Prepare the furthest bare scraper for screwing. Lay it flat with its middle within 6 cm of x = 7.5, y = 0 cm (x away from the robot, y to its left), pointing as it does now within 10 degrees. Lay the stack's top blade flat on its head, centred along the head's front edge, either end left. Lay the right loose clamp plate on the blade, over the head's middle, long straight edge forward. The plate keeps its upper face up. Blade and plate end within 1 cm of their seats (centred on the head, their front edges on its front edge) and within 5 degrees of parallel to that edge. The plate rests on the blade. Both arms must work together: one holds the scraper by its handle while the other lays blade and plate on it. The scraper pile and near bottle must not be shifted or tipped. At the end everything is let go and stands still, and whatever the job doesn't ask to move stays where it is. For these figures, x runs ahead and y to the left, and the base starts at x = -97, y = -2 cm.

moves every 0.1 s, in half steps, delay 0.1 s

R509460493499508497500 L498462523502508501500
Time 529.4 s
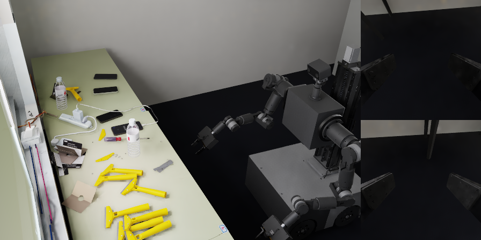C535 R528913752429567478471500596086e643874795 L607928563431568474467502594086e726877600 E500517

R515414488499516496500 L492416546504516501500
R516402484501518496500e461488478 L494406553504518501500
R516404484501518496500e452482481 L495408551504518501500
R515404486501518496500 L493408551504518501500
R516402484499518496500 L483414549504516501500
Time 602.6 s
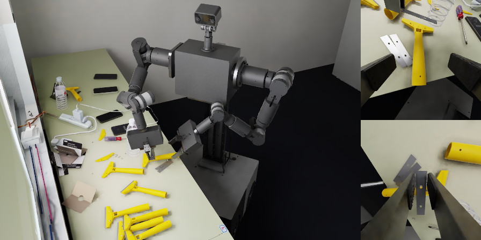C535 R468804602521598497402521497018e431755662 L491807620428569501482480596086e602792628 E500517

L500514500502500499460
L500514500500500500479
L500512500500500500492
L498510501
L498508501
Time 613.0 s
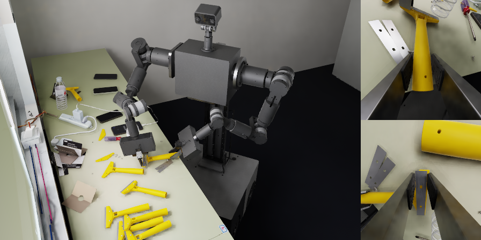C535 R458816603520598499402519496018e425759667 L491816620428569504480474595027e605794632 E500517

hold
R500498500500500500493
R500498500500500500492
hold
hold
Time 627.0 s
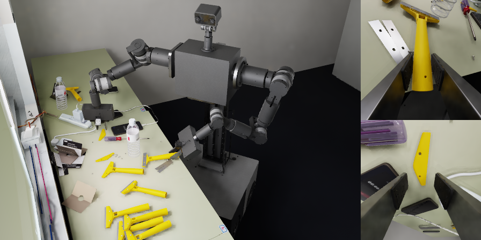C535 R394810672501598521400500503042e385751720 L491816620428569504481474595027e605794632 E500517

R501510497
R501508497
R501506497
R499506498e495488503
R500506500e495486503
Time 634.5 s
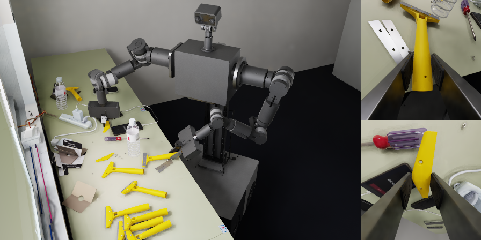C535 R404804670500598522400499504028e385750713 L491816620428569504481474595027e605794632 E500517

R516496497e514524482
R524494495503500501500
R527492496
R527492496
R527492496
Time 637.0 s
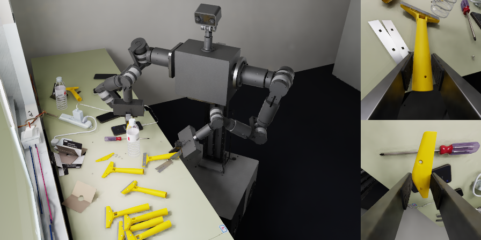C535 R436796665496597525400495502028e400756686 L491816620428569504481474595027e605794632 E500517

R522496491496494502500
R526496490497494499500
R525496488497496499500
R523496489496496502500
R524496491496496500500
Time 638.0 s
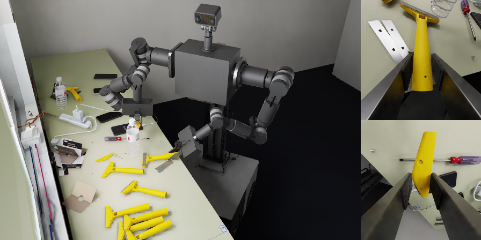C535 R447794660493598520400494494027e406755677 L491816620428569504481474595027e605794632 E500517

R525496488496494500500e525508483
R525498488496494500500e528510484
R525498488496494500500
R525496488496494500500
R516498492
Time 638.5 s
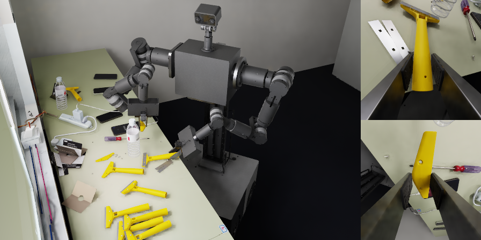C535 R454794657492599515401494488027e412755672 L491816620428569504481474595027e605794632 E500517

R515498490496498500500
R521496488496496500500
R525496488496494500500
R525496488496494500500e527506487
R525496488496494500500e530508488
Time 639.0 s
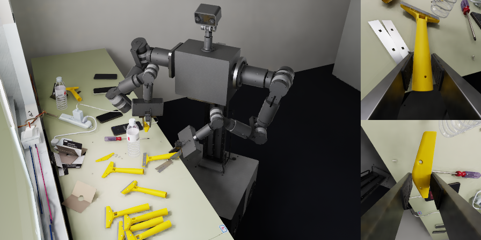C535 R460793653491599510402493484027e417755669 L491816620428569504481474595027e605794632 E500517

R525496488495494498500
R525496488495494498500
R516498492
R515498490496496502500
R522498485496496500500
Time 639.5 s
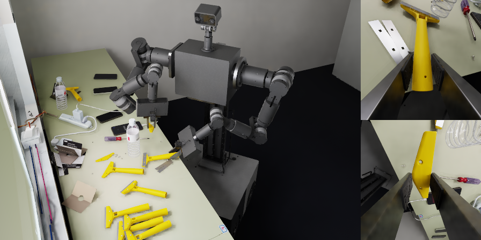C535 R465792651491599506402492480027e423755666 L491816620428569504481474595027e605794632 E500517

R523498484496496500500
R522498485496494500500e525504492
R523498484496494500500e525506492
R523500484496496500500
R523498484496494500500
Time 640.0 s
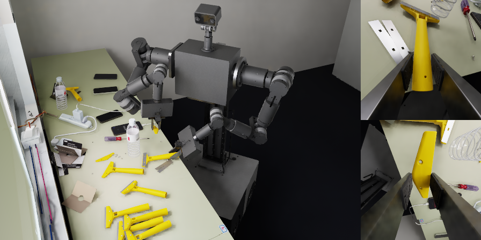C535 R471792647491600501403492477027e427755663 L491816620428569504481474595027e605794632 E500517

R515498490
R508502485
R507506477
R508506476499500498500
R510504475
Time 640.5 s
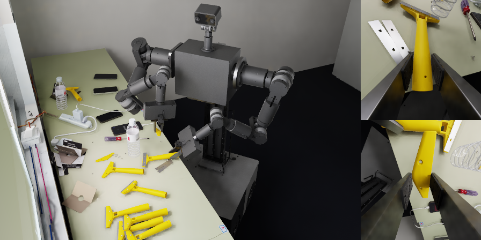C535 R474793642492600500404492475027e430754662 L491816620428569504481474595027e605794632 E500517

R509504473e517506498
R509506473e518510500
R511506477499500498500
R506502486
R502504486
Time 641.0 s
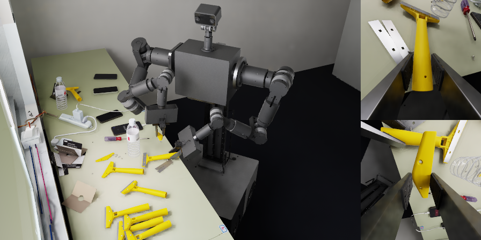C535 R476794636492600499404492475027e433754661 L491816620428569504481474595027e605794632 E500517

R502508477500502500500
R501508475501502497500
R501508475e513508500
R500508473500502500500e518508500
R503508474502504499500
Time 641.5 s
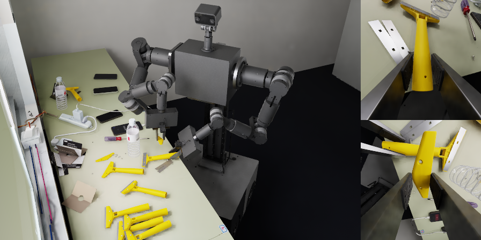C535 R477797629493600500403493476027e434753660 L491816620428569504481474595027e605794632 E500517

R503508474
R501504484
R501504484500502500500
R499508476501502497500e513504498
R499508474503502496500e513504498
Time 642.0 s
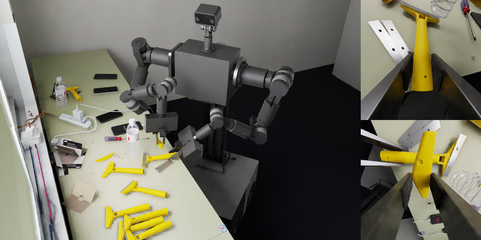C535 R477799623494600501403494478027e436753660 L491816620428569504481474595027e605794632 E500517

R499510476
R499510476501504497500
R499508476
R500508473502502499500
R500504482
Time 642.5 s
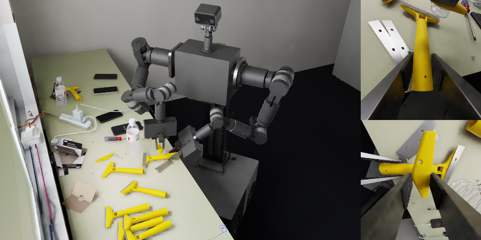C535 R477802616497600504402498481027e437752659 L491816620428569504481474595027e605794632 E500517

R491506491503504496500
R482510491507506492500
R480510490507506492500
R480510490505506493500
R482510491505506493500
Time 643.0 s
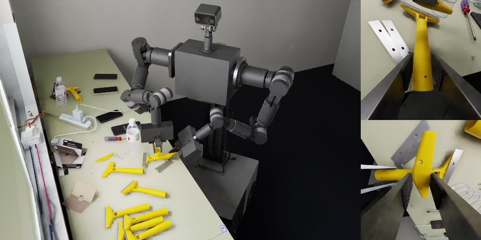C535 R474804614501600508401503484027e437751659 L491816620428569504481474595027e605794632 E500517

R485508492505506493500
R485506496506506495500
R485506501506504495500
R486504502505504496500
R487502500503504496500
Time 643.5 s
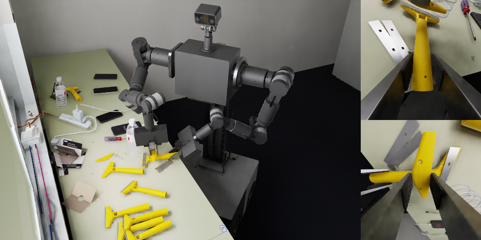C535 R469806613508599514401509490027e434751659 L491816620428569504481474595027e605794632 E500517

R488504499503502496500
R489504501503502496500
R492502502503502496500
R496500500
R496502500501502497500
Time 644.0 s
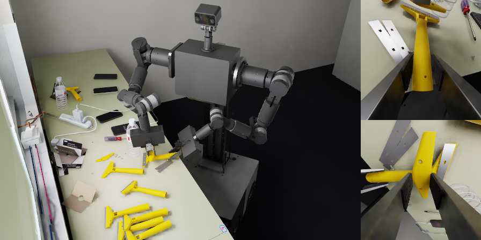C535 R467807613511598516401512493027e432751659 L491816620428569504481474595027e605794632 E500517

R494502501503502496500
R494502501
R494502501502502499500
R493502499504502498500
R493502499
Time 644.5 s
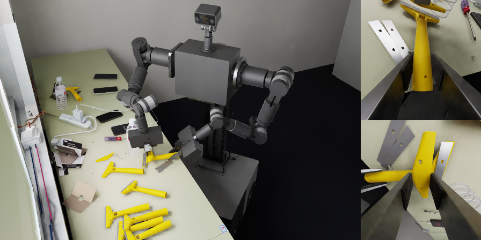C535 R465808613513598518401514495027e432751660 L491816620428569504481474595027e605794632 E500517

R496500500501502497500
R496500500
R494502501501502497500
R494502501
R494502501504502498500
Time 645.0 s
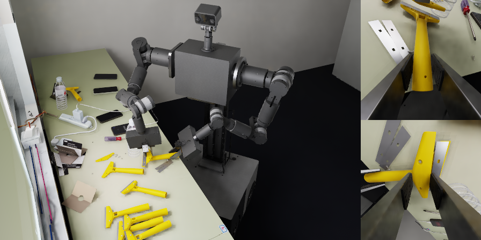C535 R463808613515597519401516497026e431750660 L491816620428569504481474595027e605794632 E500517

R494502501
R497500499501500497506
hold
R500498500500500500506
R500500500
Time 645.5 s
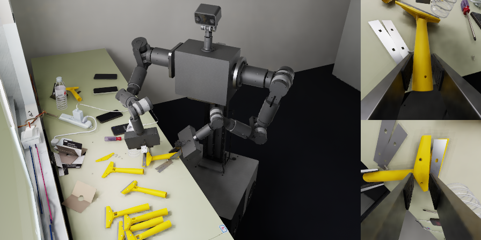C535 R463809614517596521402518498022e430750660 L491816620428569504481474595027e605794632 E500517

R500500500500500500506
hold
R500500500500500500506
hold
R500498500500500500506
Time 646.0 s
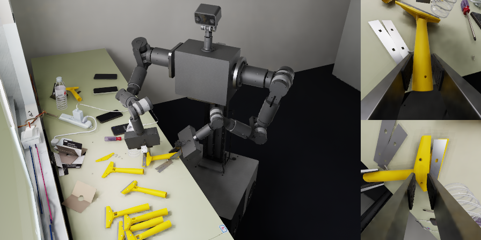C535 R463809613517596520402518498016e430750660 L491816620428569504481474595027e605794632 E500517

hold
R500500500500500500506
hold
R500498500500500500506
hold
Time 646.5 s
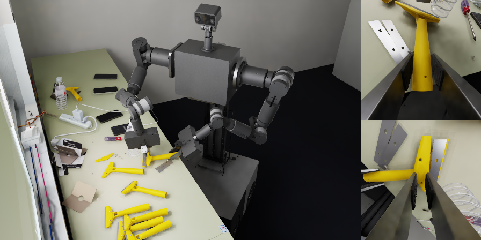C535 R463809613517596520402518498010e430750660 L491816620428569504481474595027e605794632 E500517

R500500500500500500506
hold
R500500500500500500506
hold
R500498500500500500506
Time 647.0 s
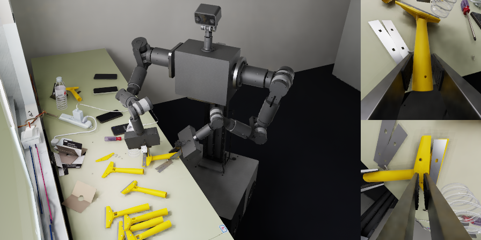C535 R463809613517596520402518498005e430750660 L491816620428569504481474595027e605794632 E500517

hold
R500500500500500500506
hold
R500500500500500500506
hold
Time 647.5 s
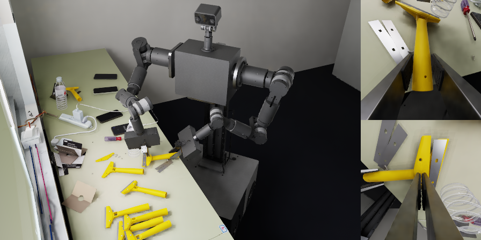C535 R463809613517596520402518498000e430750660 L491816620428569504481474595027e605794632 E500517

hold
hold
R500502500494498501535
R501504497487498502535
R501504497492500502514
R499504498492498502500
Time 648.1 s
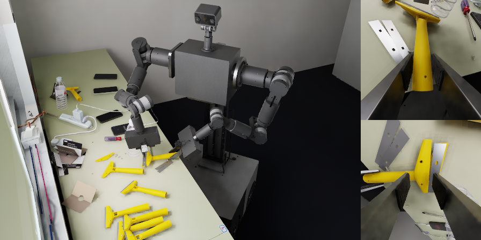C535 R463809613516598515402517495035e428753662 L491816620428569504481474595027e605794632 E500517

R499506498490498503500
R500506500492500502500
R502504499
R502506499496498502500
R500506500
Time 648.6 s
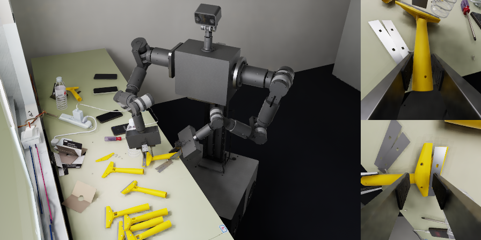C535 R463810612515598509402516493035e427755664 L491816620428569504481474595027e605794632 E500517

R500506500496500500500
R501506497
R502506499498500501500
hold
hold
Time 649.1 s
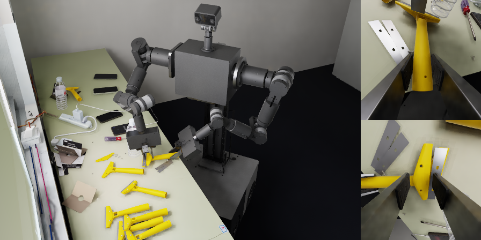C535 R463812612515599506401515492035e426757665 L491816620428569504481474595027e605794632 E500517

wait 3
R500502500
hold
R500502500
hold
R500502500
R500504500
R500504500
R500504500
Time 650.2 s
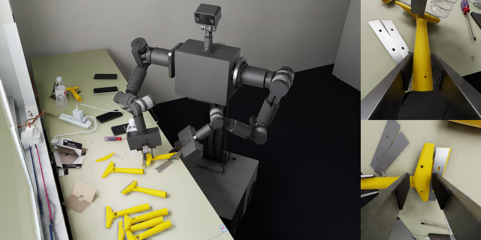C535 R464812612515599506401515493035e426757665 L491816620428569504481474595027e605794632 E500517

hold
R500502500
R500504500
R501504502
R501502502
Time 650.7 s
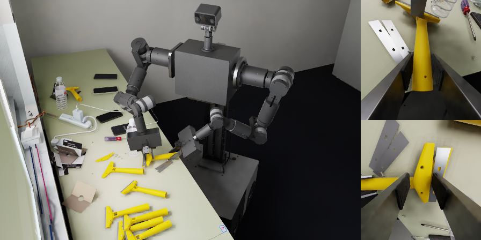C535 R464813612515599506401515493035e426758666 L491816620428569504481474595027e605794632 E500517

R502502499
R502504499
hold
R500502500
hold
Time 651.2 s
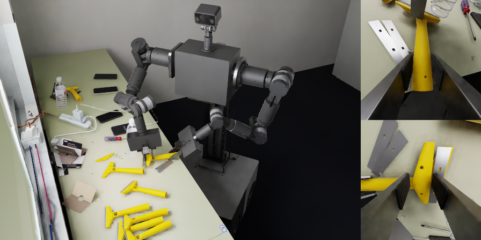C535 R464814612515599506401515493035e427758666 L491816620428569504480474595027e605794632 E500517

hold
hold
hold
R498498501
hold
hold
hold
hold
hold
R500496500
R500496500
hold
hold
hold
hold
R500498500
R500496500
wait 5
R500498500
hold
hold
hold
hold
R500498500
R498496501
hold
hold
hold
hold
R502500499500500500495
R500500500500500500495
R500500500500500500494
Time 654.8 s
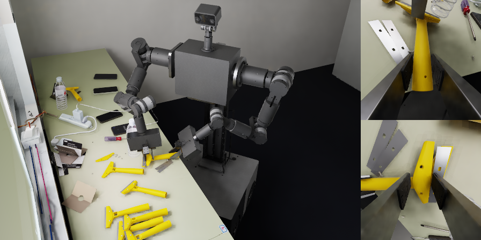C535 R464814612514599506401515493032e426758666 L491816620428569504480474595027e605794632 E500517

R502498499500500500494
R500498500500500500494
R499500498500500500494
R500500500500500500494
R500500500500500500494
